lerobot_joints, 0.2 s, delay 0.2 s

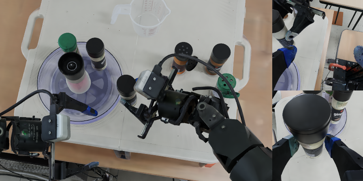R joints 32 32 -65 69 29 32 4, 293 13 120, 25 85 -47, 96 -29 -2, 37. L joints -6 -63 54 101 -22 -29 -18, 177 57 169, 19 -89 -41, -98 -21 0, 93. Camera 58 -42 911, 29 5 -96, 16 -99 0
{"right_j1.pos": 32.1, "right_j2.pos": 32.1, "right_j3.pos": -65.4, "right_j4.pos": 69.2, "right_j5.pos": 28.5, "right_j6.pos": 32.2, "right_j7.pos": 4.1, "right_grip.pos": 40, "left_j1.pos": -5.5, "left_j2.pos": -62.6, "left_j3.pos": 53.8, "left_j4.pos": 100.5, "left_j5.pos": -22.3, "left_j6.pos": -28.7, "left_j7.pos": -17.5, "left_grip.pos": 99}

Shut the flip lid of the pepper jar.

{"right_j1.pos": 36.7, "right_j2.pos": 26.9, "right_j3.pos": -65.5, "right_j4.pos": 75.0, "right_j5.pos": 36.9, "right_j6.pos": 23.5, "right_j7.pos": -8.1, "right_grip.pos": 0, "left_j1.pos": -5.5, "left_j2.pos": -66.1, "left_j3.pos": 55.4, "left_j4.pos": 99.4, "left_j5.pos": -21.6, "left_j6.pos": -28.2, "left_j7.pos": -21.5, "left_grip.pos": 100}
